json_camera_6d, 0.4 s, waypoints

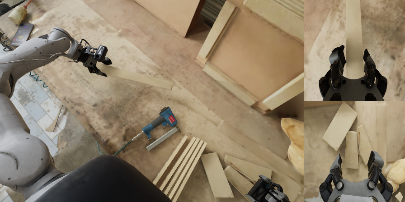R 401 335 731, -31 -15 94, 67 -73 10, 83. L -223 -156 931, 70 37 60, -28 93 -24, 53. Camera 915, 0 -34 -94
{"right": {"position": [0.401, 0.335, 0.731], "rotation": [-0.674, -0.662, -0.328, 0.671, -0.734, 0.103], "gripper": 0.083}, "left": {"position": [-0.223, -0.156, 0.931], "rotation": [0.651, 0.001, -0.759, -0.284, 0.928, -0.242], "gripper": 0.053}}

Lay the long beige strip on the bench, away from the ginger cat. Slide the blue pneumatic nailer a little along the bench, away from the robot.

{"right": {"position": [0.420, 0.374, 0.762], "rotation": [-0.647, -0.674, -0.357, 0.689, -0.717, 0.105], "gripper": 0.084}, "left": {"position": [-0.269, -0.179, 0.989], "rotation": [0.676, -0.023, -0.736, -0.236, 0.940, -0.246], "gripper": 0.012}}
